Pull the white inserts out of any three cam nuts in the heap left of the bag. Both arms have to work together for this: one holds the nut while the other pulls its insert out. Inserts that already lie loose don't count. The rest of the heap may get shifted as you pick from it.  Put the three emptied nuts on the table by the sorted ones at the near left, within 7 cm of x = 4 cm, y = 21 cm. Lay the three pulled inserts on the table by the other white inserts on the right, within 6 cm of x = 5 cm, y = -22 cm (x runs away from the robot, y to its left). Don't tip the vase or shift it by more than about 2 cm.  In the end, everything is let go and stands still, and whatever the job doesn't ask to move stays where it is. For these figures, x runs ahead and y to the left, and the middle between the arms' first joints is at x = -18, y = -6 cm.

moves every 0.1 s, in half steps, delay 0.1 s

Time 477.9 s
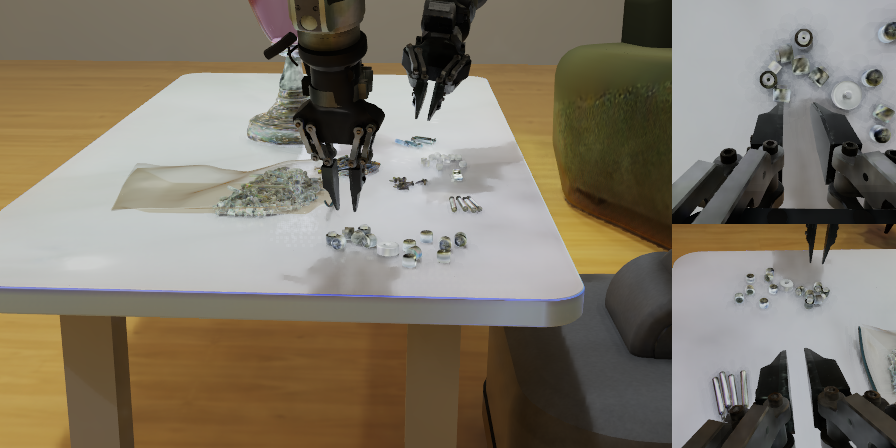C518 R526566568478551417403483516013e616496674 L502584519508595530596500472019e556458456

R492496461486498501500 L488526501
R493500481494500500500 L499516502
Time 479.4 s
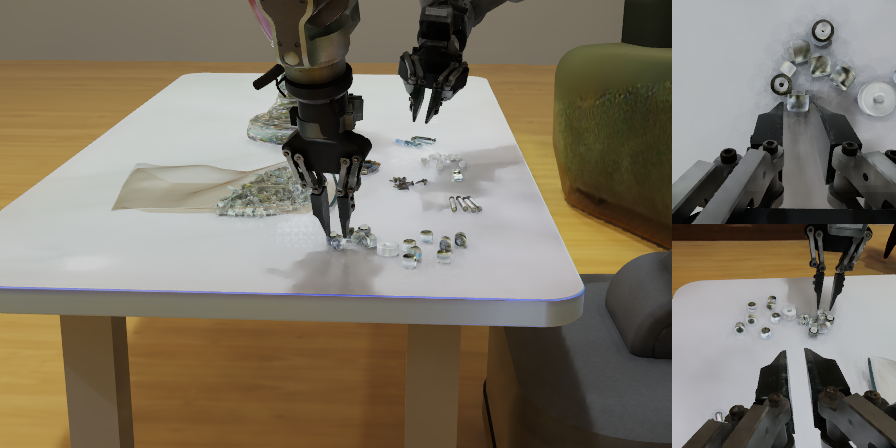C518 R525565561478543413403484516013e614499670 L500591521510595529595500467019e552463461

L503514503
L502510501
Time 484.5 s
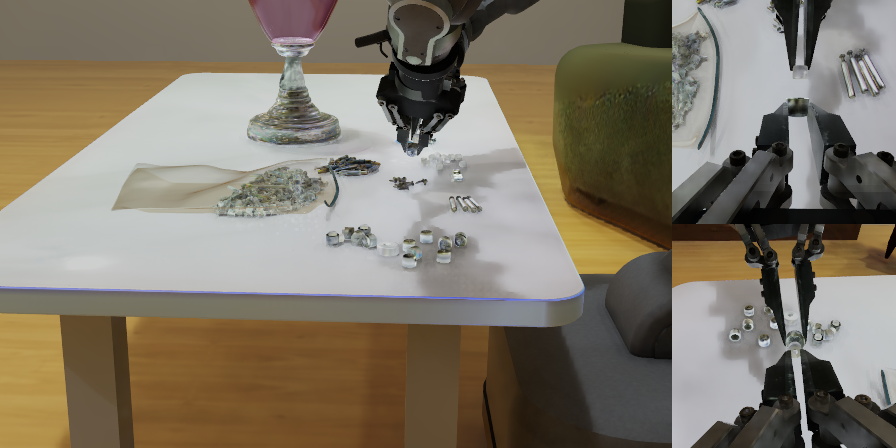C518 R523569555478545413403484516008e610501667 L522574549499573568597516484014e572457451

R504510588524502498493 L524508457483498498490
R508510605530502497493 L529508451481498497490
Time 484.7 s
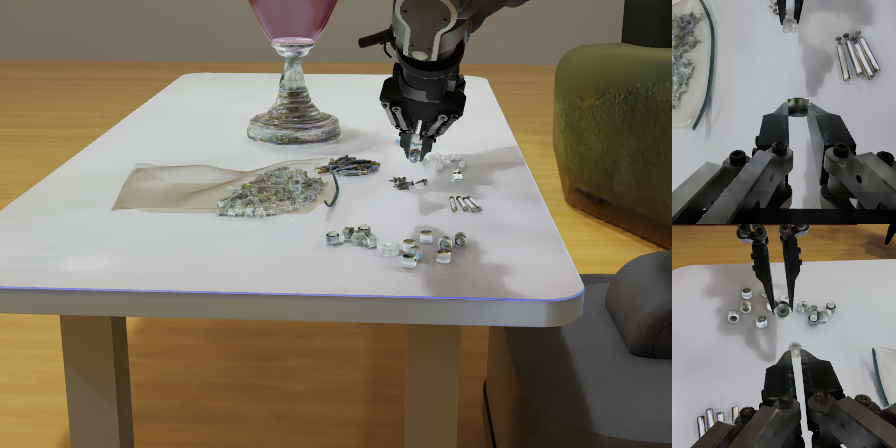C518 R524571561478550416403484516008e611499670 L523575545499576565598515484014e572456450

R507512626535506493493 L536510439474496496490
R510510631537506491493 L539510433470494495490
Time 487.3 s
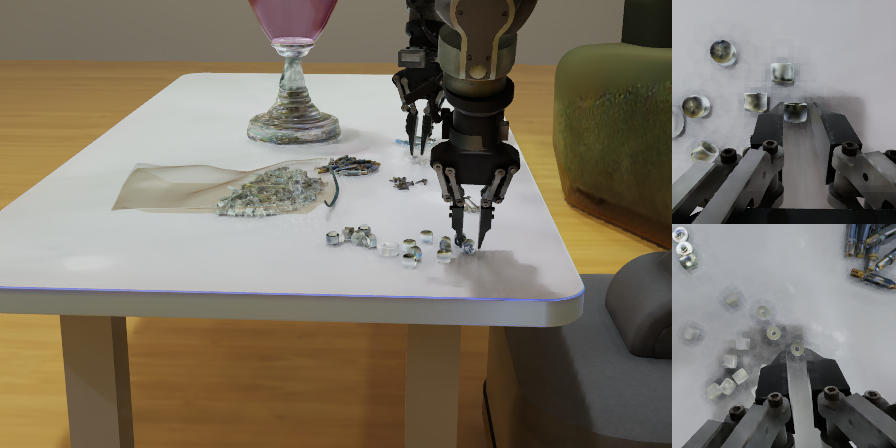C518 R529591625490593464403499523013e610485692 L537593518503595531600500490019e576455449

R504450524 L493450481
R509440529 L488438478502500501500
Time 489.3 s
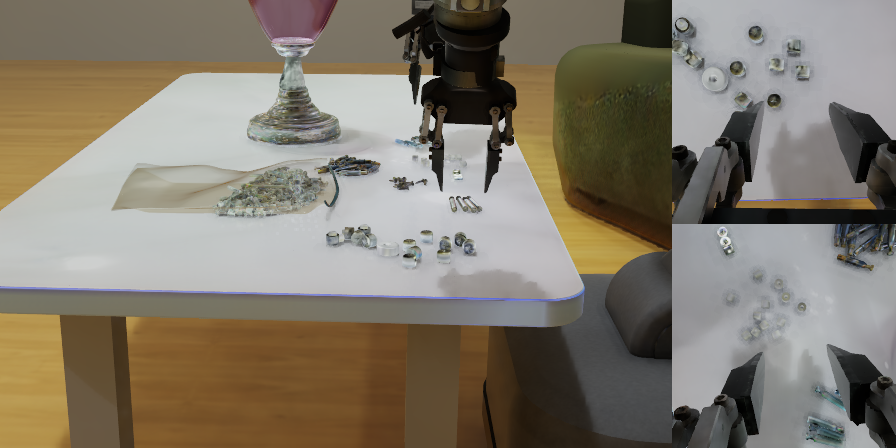C518 R534573634491593465403499523045e617473701 L533574509504593537599500490045e580439443

done
